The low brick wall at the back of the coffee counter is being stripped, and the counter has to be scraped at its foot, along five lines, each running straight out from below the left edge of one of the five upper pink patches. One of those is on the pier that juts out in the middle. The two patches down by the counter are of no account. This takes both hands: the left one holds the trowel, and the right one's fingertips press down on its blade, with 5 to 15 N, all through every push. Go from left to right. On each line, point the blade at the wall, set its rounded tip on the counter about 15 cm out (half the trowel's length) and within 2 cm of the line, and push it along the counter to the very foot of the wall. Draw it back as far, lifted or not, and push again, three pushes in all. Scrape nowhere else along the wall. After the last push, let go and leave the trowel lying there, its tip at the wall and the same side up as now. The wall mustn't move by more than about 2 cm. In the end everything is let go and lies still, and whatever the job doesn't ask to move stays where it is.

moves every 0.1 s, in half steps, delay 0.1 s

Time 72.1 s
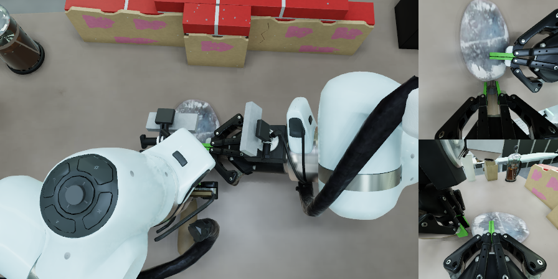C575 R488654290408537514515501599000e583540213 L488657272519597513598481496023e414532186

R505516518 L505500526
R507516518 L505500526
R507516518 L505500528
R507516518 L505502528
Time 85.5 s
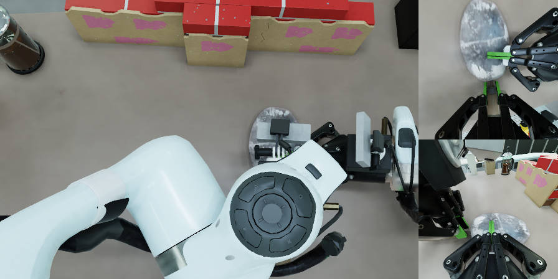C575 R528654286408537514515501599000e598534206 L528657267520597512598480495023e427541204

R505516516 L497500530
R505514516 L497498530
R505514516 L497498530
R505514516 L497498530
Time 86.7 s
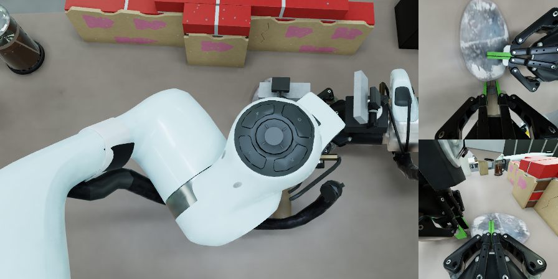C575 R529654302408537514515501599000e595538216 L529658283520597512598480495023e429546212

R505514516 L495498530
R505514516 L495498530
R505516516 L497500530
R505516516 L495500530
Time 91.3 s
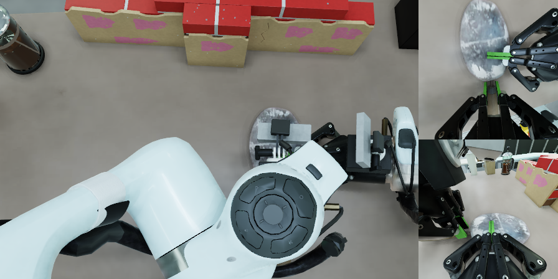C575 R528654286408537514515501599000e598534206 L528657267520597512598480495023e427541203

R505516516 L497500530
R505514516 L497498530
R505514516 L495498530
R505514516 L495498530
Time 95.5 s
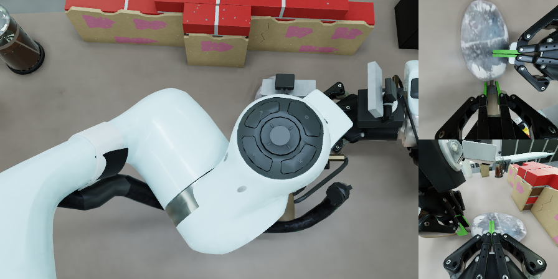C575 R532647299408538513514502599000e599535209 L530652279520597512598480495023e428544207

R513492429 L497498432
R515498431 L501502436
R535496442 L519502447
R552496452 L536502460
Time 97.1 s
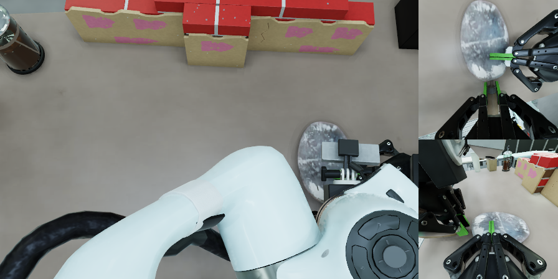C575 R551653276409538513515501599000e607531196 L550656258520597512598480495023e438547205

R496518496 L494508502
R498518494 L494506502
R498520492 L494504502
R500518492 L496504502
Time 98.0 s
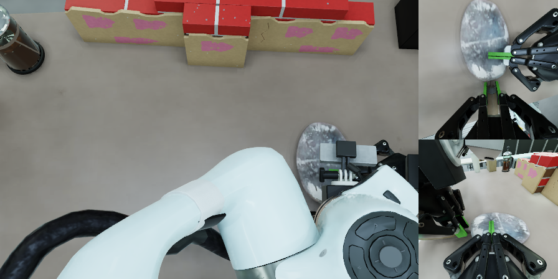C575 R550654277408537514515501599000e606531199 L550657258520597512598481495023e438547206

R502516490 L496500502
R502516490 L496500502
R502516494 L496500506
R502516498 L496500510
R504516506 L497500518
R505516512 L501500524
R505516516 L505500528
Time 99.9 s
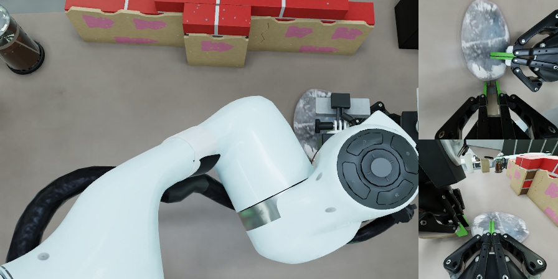C575 R551654295408537514515501599000e603535211 L550657277519597513598481496023e440554213

R505516514 L507498524
R505516514 L507498526
R505516516 L507498526
R505516516 L507500526
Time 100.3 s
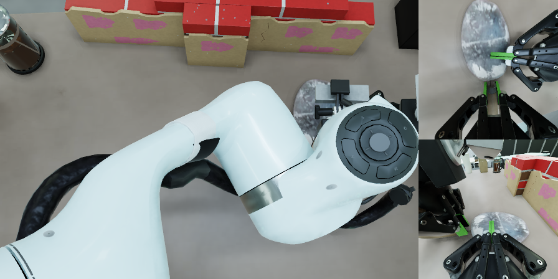C575 R551654301408537514515501599000e602537215 L550657282519597513598482496023e441556216

R505516516 L507500526
R505516514 L509500526
R505516516 L507500526
R505516516 L507500526
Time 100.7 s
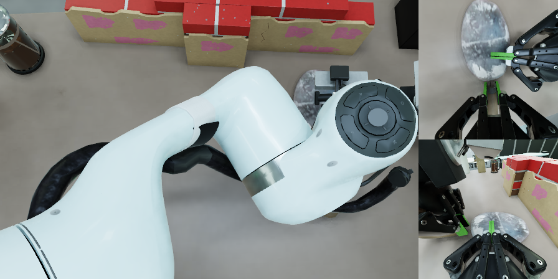C575 R552654306408537514515501599000e602539218 L551657288519597513598482496023e442559218

R505516516 L507500526
R505516514 L507498524
R504516510 L507500520
R504516506 L505500516
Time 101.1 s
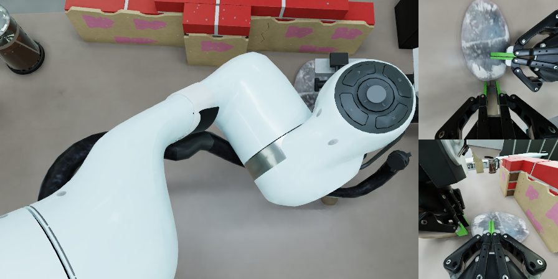C575 R552654311408537514515501599000e601540222 L551657293519597513598482496023e443561220

R504516502 L505500514
R504516502 L505500514
R504516502 L505500514
R502516498 L505500512
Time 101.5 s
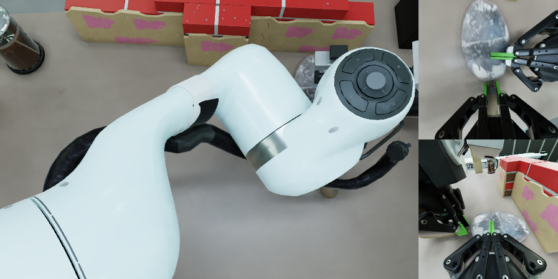C575 R553654314408537514515501599000e601541223 L551657296519597513598482496023e444563221

R502516492 L506500508
R502516490 L506500506
R502516490 L506502506
R502516490 L506502506
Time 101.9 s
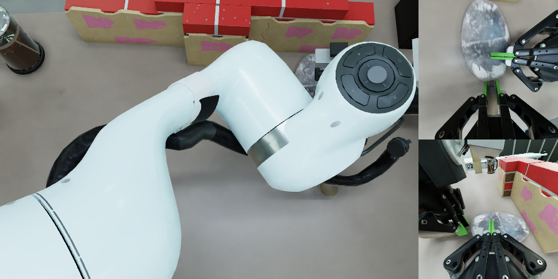C575 R553654315408537514515501599000e601541223 L551657296519597512598482496023e444563221

R502516490 L506502506
R502516490 L506502506
R502516490 L506502506
R502516490 L506502506
R502516490 L506502506
R501506478 L505500486
R500494466 L502500466
R499494444 L499500438
R497492436 L497502426
R497496442 L497508430
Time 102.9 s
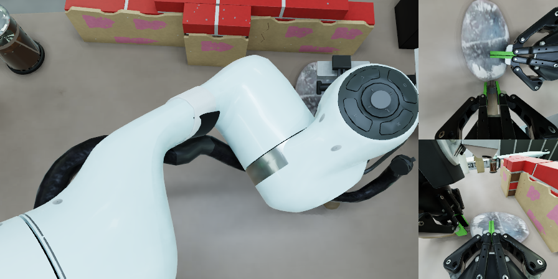C575 R552653308408538513515502599000e602539219 L551656289519597513598481496023e443559218

R497498438 L497510434
R495500432 L495508432
R496500424 L495506428
R495498426 L497506432
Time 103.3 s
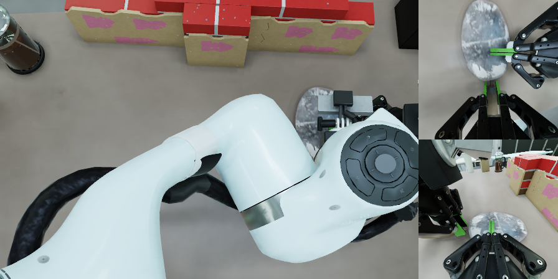C575 R552653295408538513514502599000e604535210 L550656275519597513598481496023e441553212

R495500428 L497508438
R493504426 L497508440
R496500454 L498508462
R498504466 L497506472
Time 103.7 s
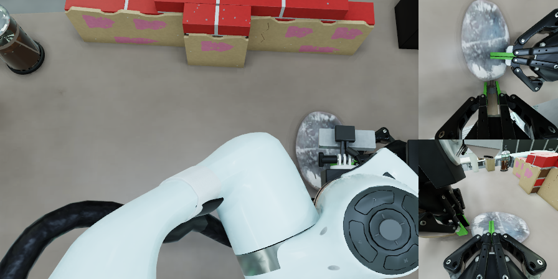C575 R551653281408538513515502599000e605532201 L550656263519597513598481496023e439548206

R496512468 L499506476
R495518470 L499506476
R499518484 L502502490
R502516498 L506500504
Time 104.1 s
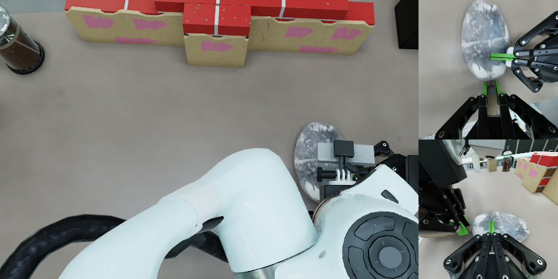C575 R550654277408537513515501599000e606531198 L549657259519597513598482496023e438547204

R502516500 L506500506
R504516506 L507500514
R503516512 L507500520
R503516518 L507500526
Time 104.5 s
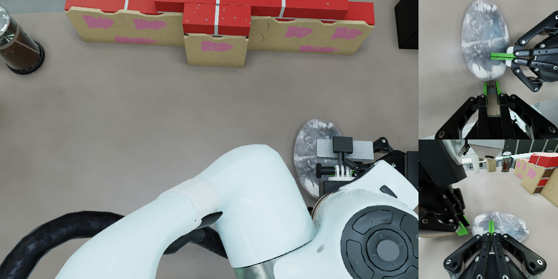C575 R550654279408537514515501599000e606532200 L549657261519597513598481496023e438547205

R505516518 L507498526
R505516516 L509498524
R505516516 L509498524
R505516516 L509498524
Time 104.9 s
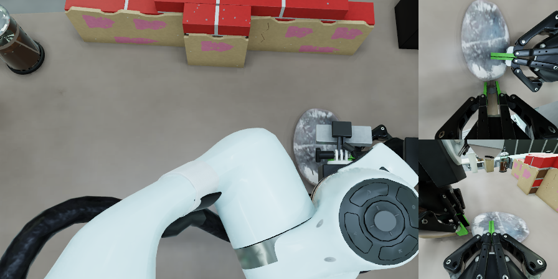C575 R550654285408537514515501599000e605533204 L549657266519597513598482496023e439549208

R505516516 L507498524
R505516516 L509498524
R505516516 L509500524
R505516516 L509500524
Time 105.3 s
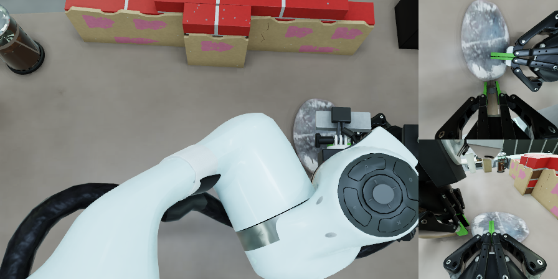C575 R551654290408537514515501599000e604534208 L549657272519597513598482496022e440551210

R505516516 L507498524
R505514516 L507498524
R505514516 L507498524
R505516516 L509500524
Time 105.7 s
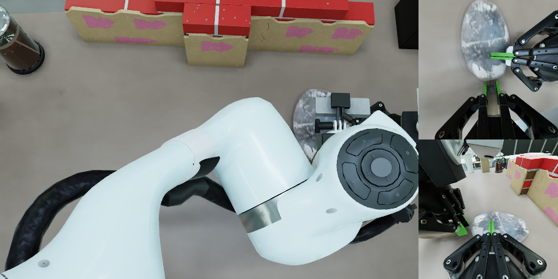C575 R551654295408537514515501599000e603535211 L550657277519597513598481496022e441553212

R505516516 L507500526
R505516516 L507500526
R505516516 L507500524
R505516514 L507500524
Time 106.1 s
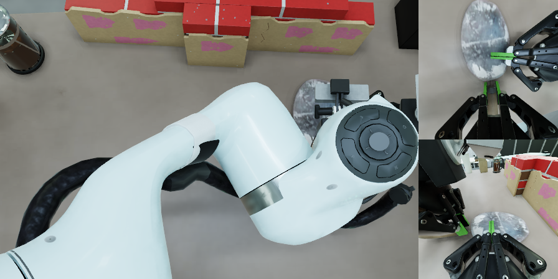C575 R551654301408537514515501599000e603537215 L550657282519597513598481496022e442556215

R505516516 L509500526
R505514516 L507498526
R503514516 L507500526
R503516516 L507500524
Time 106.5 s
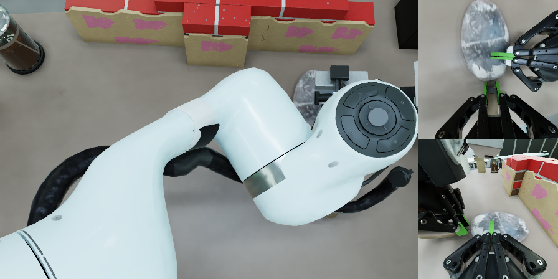C575 R552654306408537514515501599000e602539218 L551657288519597513598482496022e443558217

R505516516 L509500526
R505516514 L509500524
R504516510 L507500520
R502516506 L505500516
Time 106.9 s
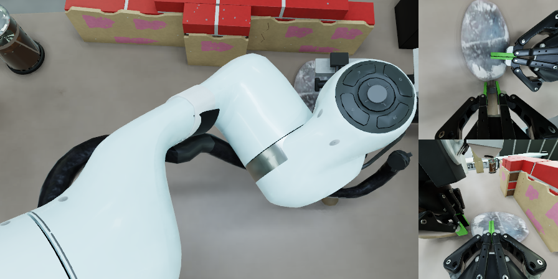C575 R552654311408537514515501599000e602540222 L551657293519597513598482496022e444561219

R502516504 L505500514
R504516502 L507500514
R504516502 L507500512
R502516496 L506500510
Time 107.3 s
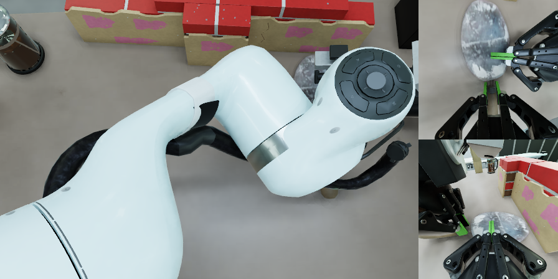C575 R553654314408537514515501599000e602541223 L551657296519597513598482496022e445563220

R500516492 L506500508
R500516490 L506502506
R500516490 L506502506
R500516490 L506502506
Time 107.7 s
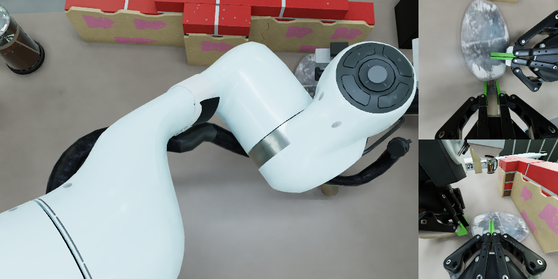C575 R553654315408537514515501599000e602542223 L551657296519597512598482496022e445563221

R500516490 L506502506
R500516490 L506502506
R500516490 L506502506
R500516490 L506502506
R500516490 L506502506
R501504478 L503500486
R500494466 L502500466
R499492444 L499500438
R497492438 L497504426
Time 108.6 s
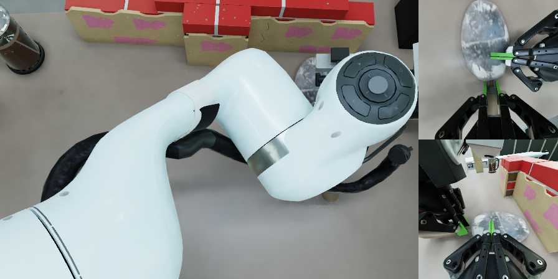C575 R553654311408538513515501599000e602540221 L551656292519597513598481496022e444561219

R497496442 L497508430
R497498438 L497510434
R495498430 L495508432
R496498424 L495508428
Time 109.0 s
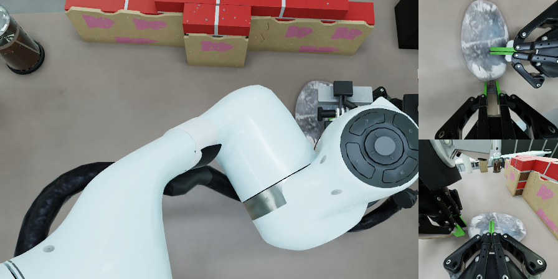C575 R552653299408538513514502599000e603536213 L551656278519597513598481496022e442554212

R495498428 L495506432
R495502428 L497506440
R494504424 L497508440
R496500452 L498508462
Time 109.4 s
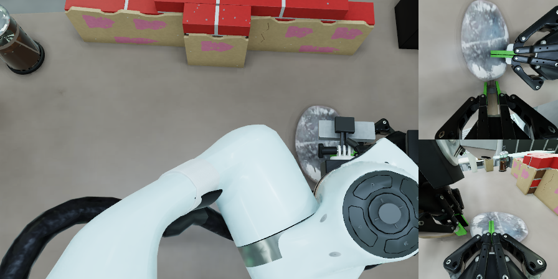C575 R551653284408538513514502599000e605533203 L550656265519597513598481496022e440549207

R498504468 L499508472
R495512470 L499506476
R495518470 L499508476
R499516484 L503502488
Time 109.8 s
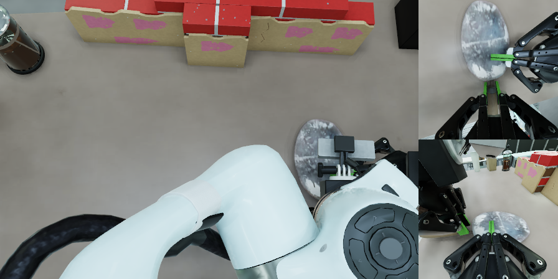C575 R550654277408538513515501599000e606531198 L549657259519597512598482496022e439547204

R502514500 L504500504
R502514502 L504500506
R504514508 L505500514
R503516512 L507500520
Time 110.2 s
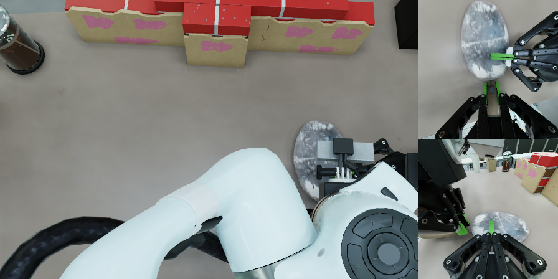C575 R550654278408537513515501599000e606532199 L549657260519597513598481496022e439547204

R505516518 L507500526
R505514518 L507500526
R505514516 L507500524
R505514516 L507500524
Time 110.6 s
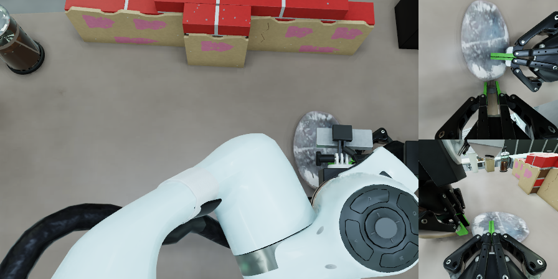C575 R550654283408537514515501599000e605533203 L549657265519597513598481496022e440549206

R505514516 L507500524
R505514518 L507500524
R505514516 L507500524
R505514516 L507500524
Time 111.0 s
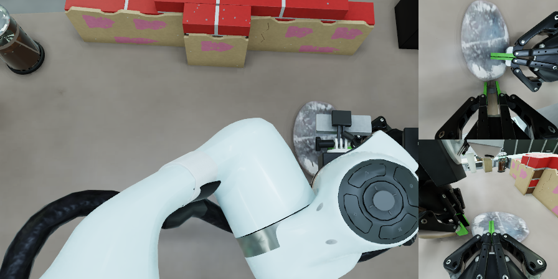C575 R551654289408537514515501599000e604534207 L549657270519597513598481496022e440550208

R505514516 L509500524
R505514516 L507500526
R503514516 L507500526
R503514516 L507500524
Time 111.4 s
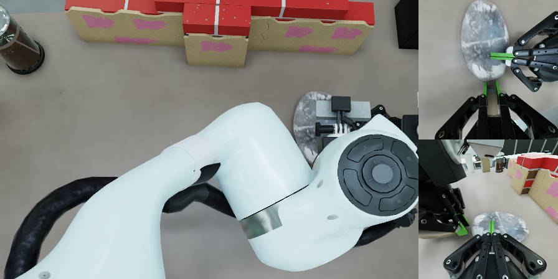C575 R551654294408537514515501599000e604535210 L550657276519597513598481496022e441553211

R505514516 L507500524
R505514516 L509500524
R505514516 L509500526
R505514516 L507500526
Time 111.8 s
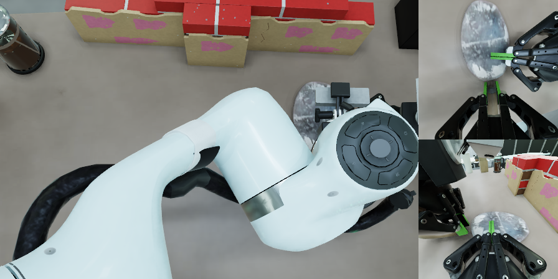C575 R551654299408537514515501599000e603537214 L550657281519597513598481496022e442555213

R503514516 L507500526
R503514516 L507500524
R503514516 L507500524
R505514516 L509500524
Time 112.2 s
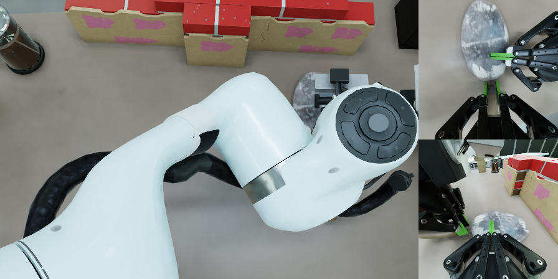C575 R552654305408537514515501599000e603538217 L550657286519597513598482496022e443557216

R505514516 L509500526
R505514516 L507500526
R503514514 L507500524
R503514512 L505502520
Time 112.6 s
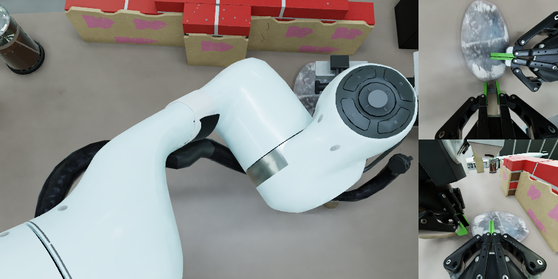C575 R552654310408537514515501599000e602540221 L551657292519597513598481496022e444560218

R504516506 L507502516
R504514504 L507502512
R502514504 L505500512
R502514504 L505500514
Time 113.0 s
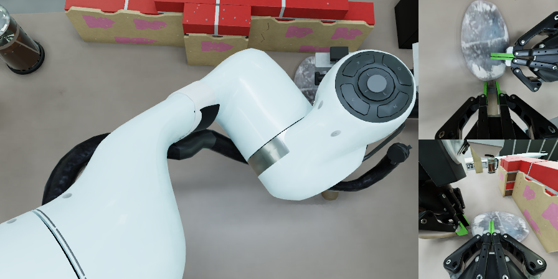C575 R553654313408537514515501599000e602541223 L551657295519597513598482496022e445562219

R502514498 L506502510
R502516492 L506502508
R502516490 L506502506
R502516490 L506502506
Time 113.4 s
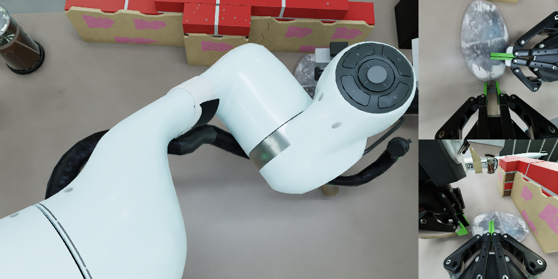C575 R553654315408537514515501599000e602542224 L551657296519597512598482496022e446563220

R502516490 L506502506
R502514490 L506502506
R502514490 L506502506
R502514490 L506502506
R502514490 L506502506
R502514490 L506502506
R504506490 L506502506
R504498490 L506504504502502498490
R513476489 L504508504506502498490
R521456489 L504514502508502498490
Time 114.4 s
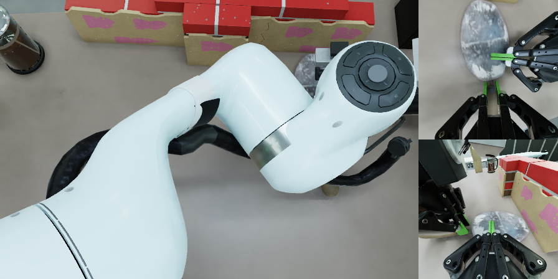C575 R553654314408538513515501599000e602541223 L552657296519597513598482496022e446563220

R531444489 L502518500510502498490
R535450486 L502518498508500498490
R541460484 L502512500504500500532
R547464484 L500508500502502500532
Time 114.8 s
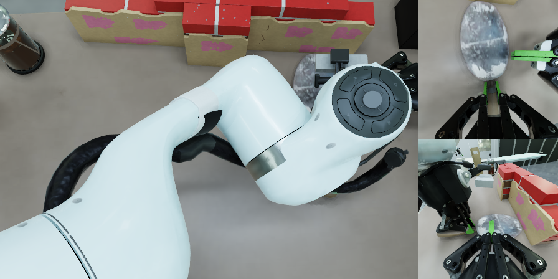C575 R559643313409538514515501599000e605537216 L552659296520596518598481495022e446562219

R551470478 L500506500500502500532
R551474474 L500512494498502500523
R550476468 L500504494498500500514
R550476466 L500492494
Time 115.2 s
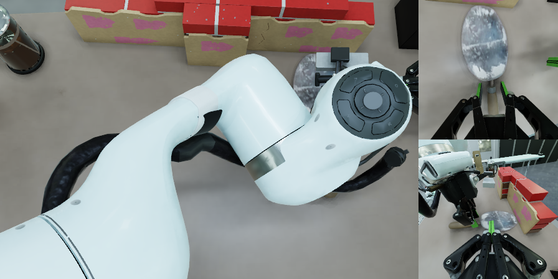C575 R570637310409538514515501599000e608535211 L552658297520596519598481494052e446562218

R546480466500498502540 L496462492
R542482468500498502540 L493442486
R523490479498498502540 L493462486
R511494486498498500540 L489470481498502502536
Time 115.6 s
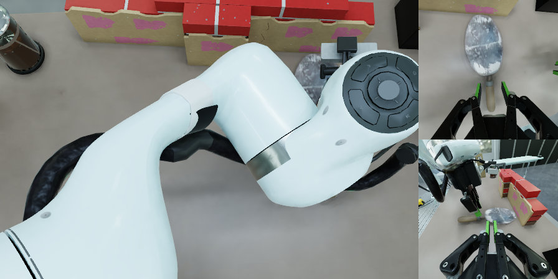C575 R579633305408537513515501599018e611534206 L551648296520596519598481495055e444558216

R502498490498498500540 L487472479498502500536
R506498490498500500540 L485454477498502500533
R506496490500500500540 L485468481498502502523
R504498490500500500537 L491488484498500500514
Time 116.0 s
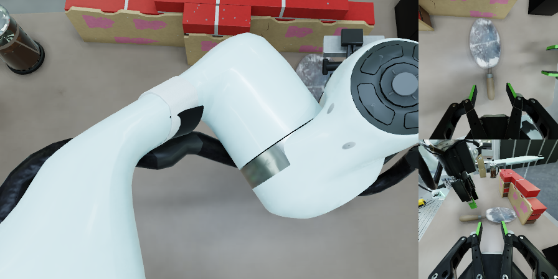C575 R581633304408537513515501599057e611533205 L548639293520596519598481494081e440553212

R500500492498500500527 L493494486498500500505
R500500494498500500517 L491488484
R500500494500498500507 L493488486
R500500494 L495496488
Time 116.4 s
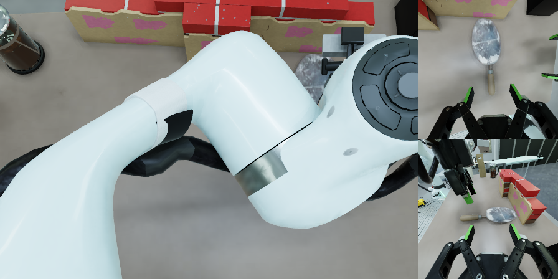C575 R581632304408537513515501599089e611533205 L547635291520596519598481495090e438550210

R500500496 L494498490
L494498490
L493496488
L495496488
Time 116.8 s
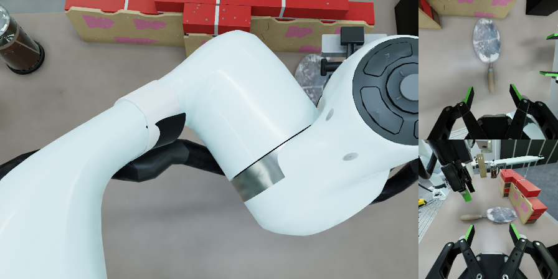C575 R581632304408537513514501599089e611533205 L546633289520596519598481495090e437548209

L496502492
L498506494
L500510496
L502508496
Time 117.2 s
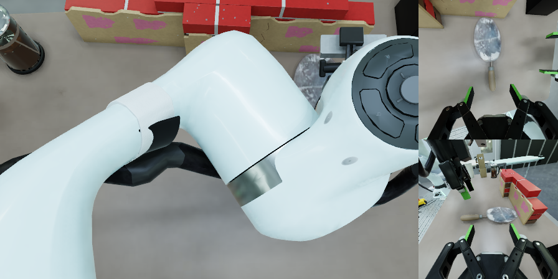C575 R581632303408537513514501599089e611533205 L545632288519596519598481495090e436547208

L502508496
L502508496
L500504498
hold
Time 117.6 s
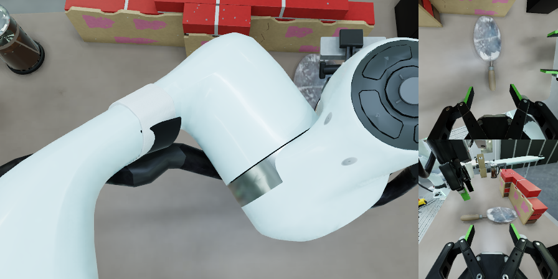C575 R581632303408537513514501599089e611533205 L545633288519596518598481494090e436548208

hold
hold
hold
hold
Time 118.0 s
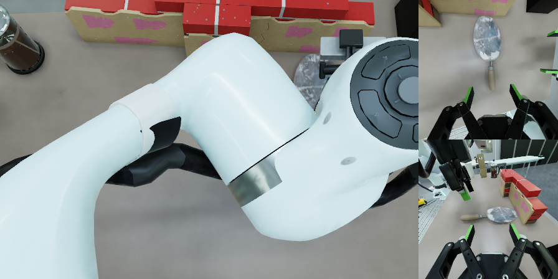C575 R581632303408537513514501599089e611533205 L545633288520596518598481494090e436548208

hold
hold
hold
hold
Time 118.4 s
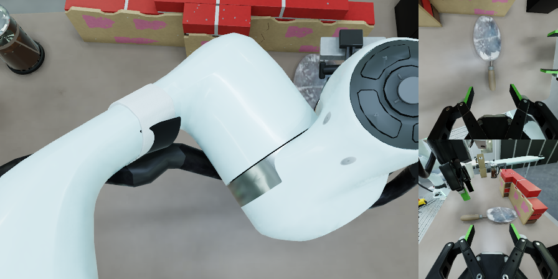C575 R581632303408537513514501599089e611533205 L545633288520596518598481494090e436548208

hold
hold
hold
hold
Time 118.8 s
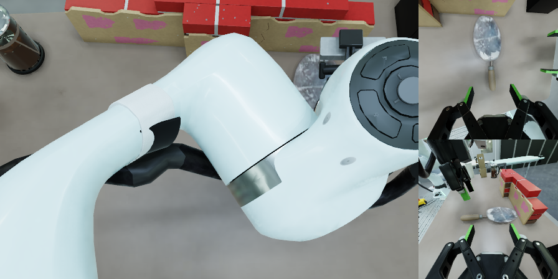C575 R581632303408537513514501599089e611533205 L545633288520596518598481494090e436548208

done
